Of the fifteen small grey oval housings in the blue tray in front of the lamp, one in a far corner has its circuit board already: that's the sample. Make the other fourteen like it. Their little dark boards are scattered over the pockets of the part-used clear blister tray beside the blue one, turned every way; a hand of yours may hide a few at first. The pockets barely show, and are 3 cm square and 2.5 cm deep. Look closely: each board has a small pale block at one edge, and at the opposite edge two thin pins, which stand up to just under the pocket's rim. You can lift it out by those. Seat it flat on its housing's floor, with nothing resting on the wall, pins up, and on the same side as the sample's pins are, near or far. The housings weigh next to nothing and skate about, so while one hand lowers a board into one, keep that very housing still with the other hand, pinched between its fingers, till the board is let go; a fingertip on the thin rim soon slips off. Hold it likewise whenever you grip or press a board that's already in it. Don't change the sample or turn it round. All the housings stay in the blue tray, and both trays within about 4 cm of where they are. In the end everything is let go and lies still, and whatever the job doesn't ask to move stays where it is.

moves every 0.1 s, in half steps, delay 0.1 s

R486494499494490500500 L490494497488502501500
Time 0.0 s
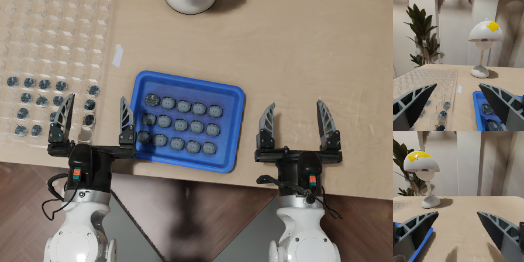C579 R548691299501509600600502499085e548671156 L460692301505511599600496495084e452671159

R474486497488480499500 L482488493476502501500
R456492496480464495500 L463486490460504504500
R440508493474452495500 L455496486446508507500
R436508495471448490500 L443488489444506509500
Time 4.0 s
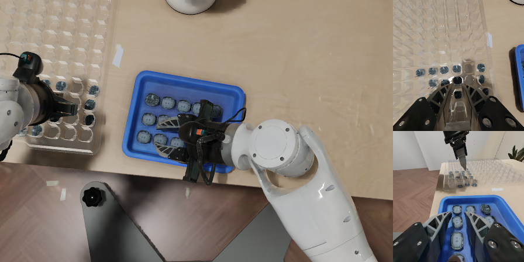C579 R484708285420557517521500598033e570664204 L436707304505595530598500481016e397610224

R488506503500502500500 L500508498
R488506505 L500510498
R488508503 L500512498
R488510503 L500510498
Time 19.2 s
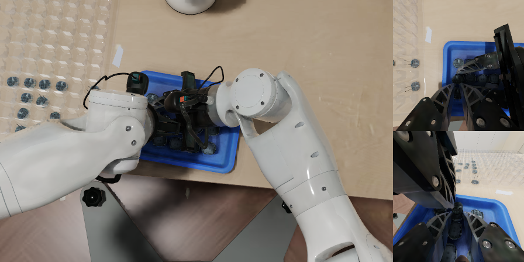C579 R481715295423564500500500600025e557652225 L480708293506597525599498485008e414618238

L504514500
L502512500
L502512500
L500510500
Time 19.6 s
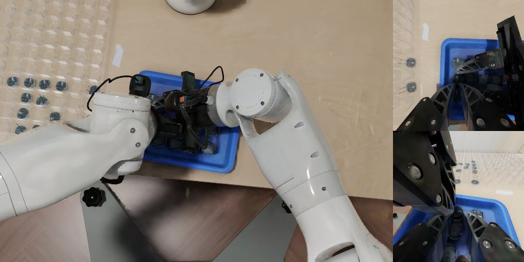C579 R481715295423564500500500600025e557652225 L480710293506597525599498485008e415619238

L502508500
L502504502
hold
L500500500
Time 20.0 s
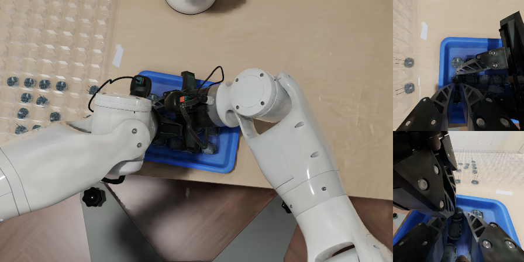C579 R481715295423564500500500600025e557652225 L480711293506597525599498485008e416620238

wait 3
L502500500
hold
L504500500
L508500500
L506502500
L502504500
L500500500
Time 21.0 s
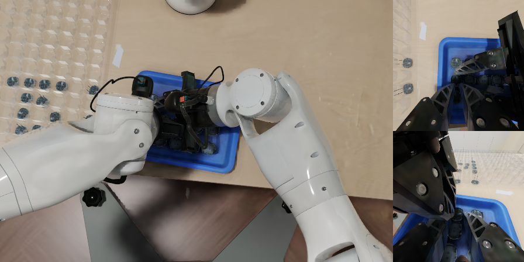C579 R481715295423564500500500600025e557652225 L481711294506597525599498485008e416620238

L500500500
hold
hold
L500500500500500500507
L500500500500500500507
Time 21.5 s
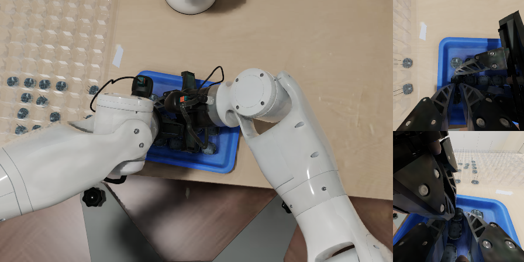C579 R481715295423564500500500600025e557652225 L481711294506597525599498485010e416620238

L502500500500500500505
hold
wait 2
L504490498
L504480498
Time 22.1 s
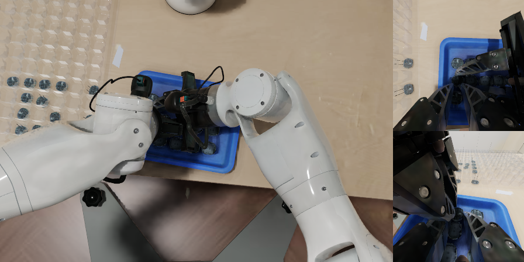C579 R481715295423564500500500600025e557652225 L480711294505597525599498485014e416619238

L496472500
L486470505
R500502500500500500514 L476478509
R500502500500500500507 L476486507
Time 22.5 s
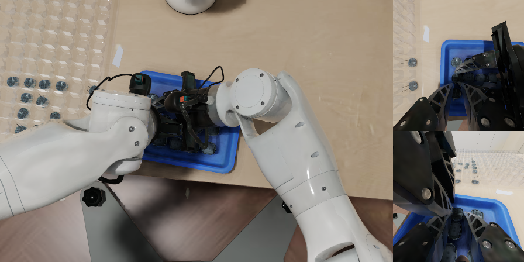C579 R481715295423564500500500600030e557652225 L480706293506597524599497484014e413617237

R502488502 L466492508502510500500
R504476506 L458492508502522500500
R512464505 L448496507500538502500
R516456503 L448498507502552504500
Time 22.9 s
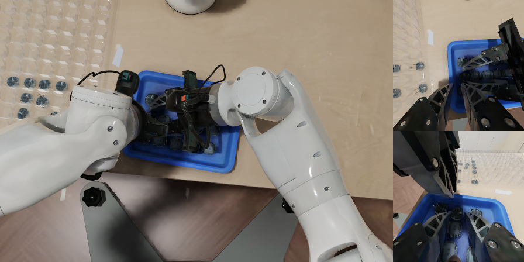C579 R482712296424565499500500600033e559652223 L474705293512597523594497466014e408615234

R527470481 L434500510502556504500
R536488456500500506500 L426502508500560502500
R543502446500500508500 L436502509502562502500
R543504444500500506500 L452500507502566504500
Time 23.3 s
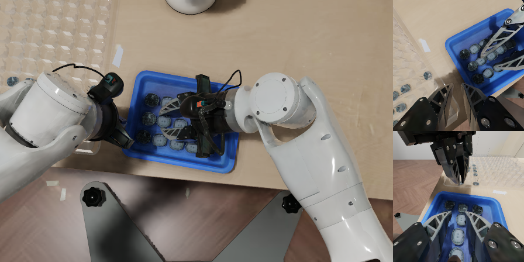C579 R489708289422562500500500600033e567655218 L464706294521596517570498429014e403610231

R522500467 L450500505502570504500e504452508
R503498490 L442500507502568504500
R496494500 L441504511502560506500
R498496500 L449506513502556504500
